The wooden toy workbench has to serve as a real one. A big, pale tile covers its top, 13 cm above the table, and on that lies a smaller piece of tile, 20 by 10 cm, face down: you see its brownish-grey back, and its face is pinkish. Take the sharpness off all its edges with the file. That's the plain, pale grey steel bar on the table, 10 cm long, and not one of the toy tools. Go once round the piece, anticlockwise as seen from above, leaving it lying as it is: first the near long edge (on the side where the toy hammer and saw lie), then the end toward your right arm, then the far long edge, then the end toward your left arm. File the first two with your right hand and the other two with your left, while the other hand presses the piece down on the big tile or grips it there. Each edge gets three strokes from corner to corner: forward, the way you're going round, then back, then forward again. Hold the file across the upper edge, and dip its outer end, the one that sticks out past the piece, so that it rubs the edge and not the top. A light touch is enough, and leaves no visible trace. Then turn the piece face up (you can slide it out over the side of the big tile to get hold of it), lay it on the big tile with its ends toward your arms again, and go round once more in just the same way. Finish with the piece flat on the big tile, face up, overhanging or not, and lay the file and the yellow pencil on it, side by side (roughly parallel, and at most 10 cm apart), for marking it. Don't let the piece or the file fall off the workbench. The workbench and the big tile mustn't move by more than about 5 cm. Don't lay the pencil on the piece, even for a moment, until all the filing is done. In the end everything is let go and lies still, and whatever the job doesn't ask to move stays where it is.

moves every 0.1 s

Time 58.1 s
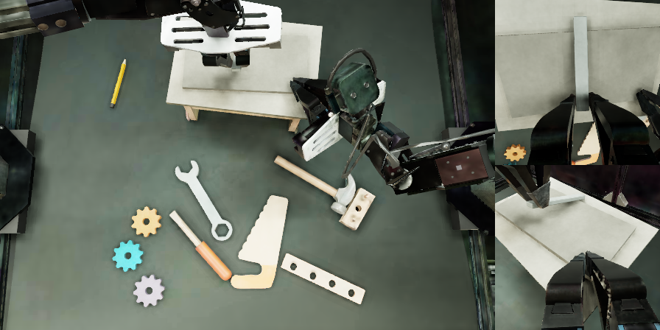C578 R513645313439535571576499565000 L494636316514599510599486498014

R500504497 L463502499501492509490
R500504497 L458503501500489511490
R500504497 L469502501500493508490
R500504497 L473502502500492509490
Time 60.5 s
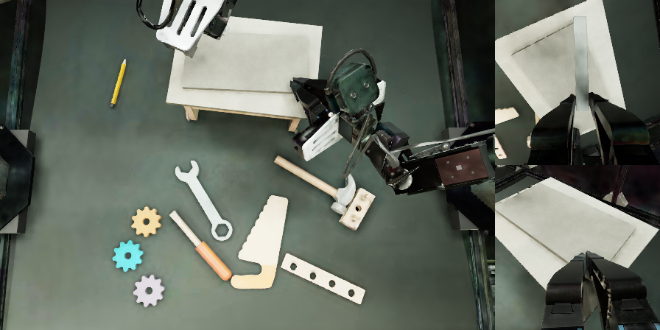C578 R513645313439535571576499565000 L490625326510599511538486591014

R500504497 L501515503500492500490
R500504497 L499514502500495501490
R500504497 L497512501500498503490
R500504497 L496511500500500504490
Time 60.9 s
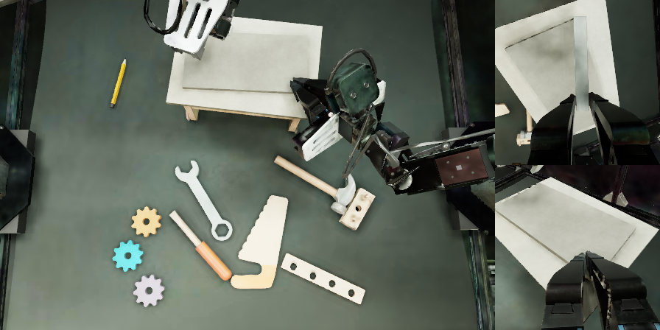C578 R513645313439535571576499565000 L491627327511599512532485593014

R500504497 L495510501500500504490
R500504497 L496509500500500503490
R500504497 L496509500500500503490
R500504497 L497508500
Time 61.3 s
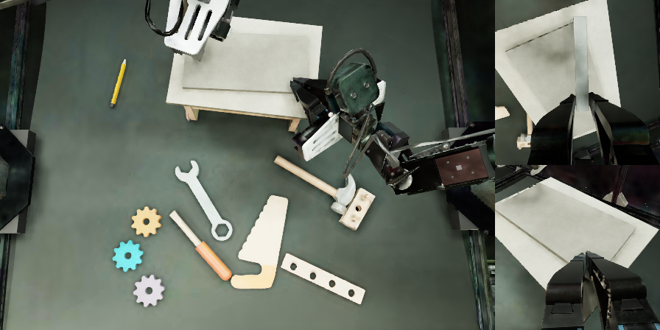C578 R513645313439535571576499565000 L490628327510599512533486593014

R500504497 L498505500
R500504497 L499503500
R500504497
R500505497
R500504497
R500504497
R500504497 L501514499497502500490
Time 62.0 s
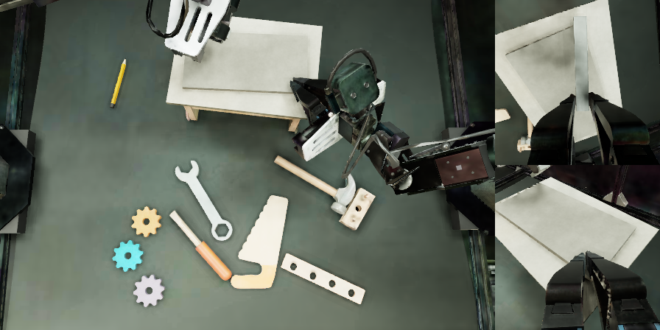C578 R513645313439535571576499565000 L490630327509599511533487593014

R500505497 L503528499494504499490
R500504497 L503522494495503499490
R500504497 L501509489497501499490
R500504497 L500501479498501499490
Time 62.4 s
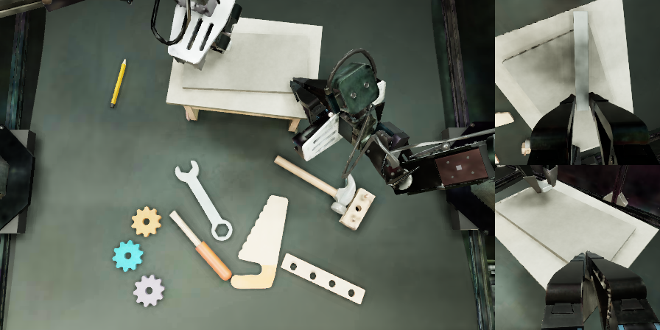C578 R513645313439535571576499565000 L490636326509599507535491593014

R500504497 L500496469498501498490
R500504497 L501492460498502496490
R500504497 L501491457499502496490
R500504497 L500491459499502497490
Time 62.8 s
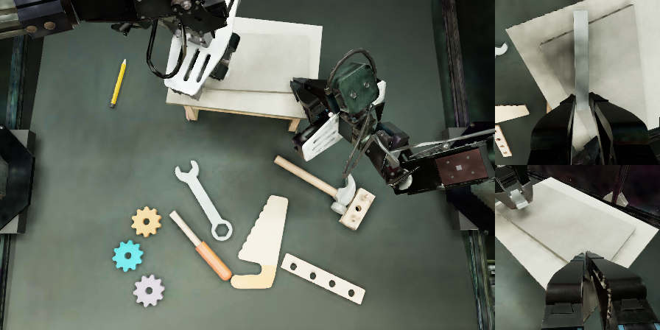C578 R513645313439535571576499565000 L490636314510599505535492593014

R500504497 L499493463500501497490
R500504497 L499494471
R500504497 L499494478
R500504497 L500495493500501497490
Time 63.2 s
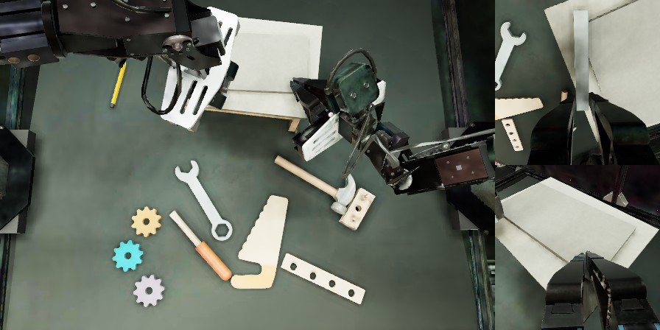C578 R513645313439535571576499565000 L489636305512599505535492593014

R500504498 L501496506
R500504497 L502497520499501497490
R500504497 L502499530499500497490
R500504497 L504499537499500497490
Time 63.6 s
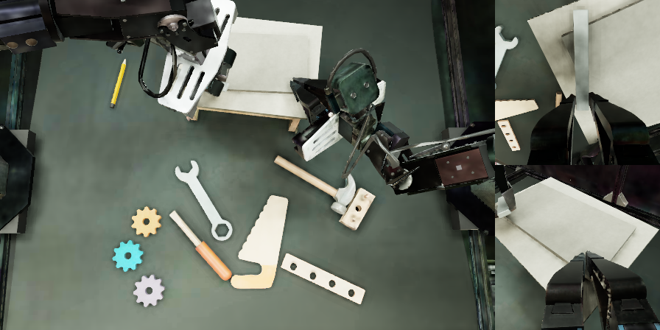C578 R513645313439535571576499565000 L489636311514599504536492593014

R500504497 L506500541499500497490
R500504497 L506498528499500497490
R500504497 L506497526499500497490
R500504497 L507495526499501497490
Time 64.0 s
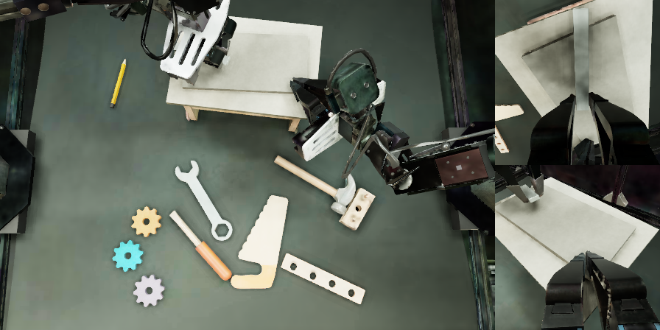C578 R513645313439535571576499565000 L489637322515599502536492593014

R500504497 L507495526499501497490
R500504497 L505496525500500497490
R500504497 L504495508500500497490
R500504497 L503494492500500497490
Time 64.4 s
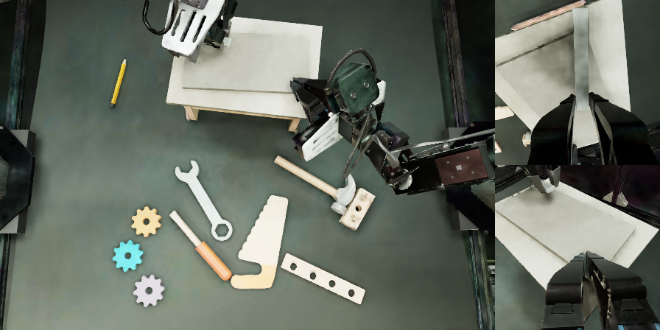C578 R513645313439535571576499565000 L490637328517599502535492593014

R500504497 L502494476500501497490
R500504497 L501494464499502497490
R500505497 L501492457499502496490
R500504497 L500493455499502496490
